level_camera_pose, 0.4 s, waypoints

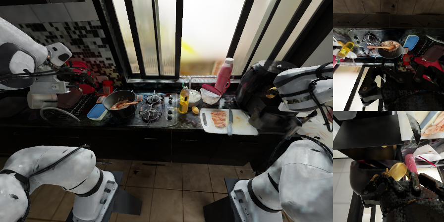R 659 456 581, 12 65 75, -99 1 15, 61. L -420 304 488, 5 86 51, -100 3 4, 87. Camera 717, -3 71 70, 100 4 0
R665614395512565575401501515061 L395576372505586551400503504087

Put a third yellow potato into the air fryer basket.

R674620394513561578401500516021
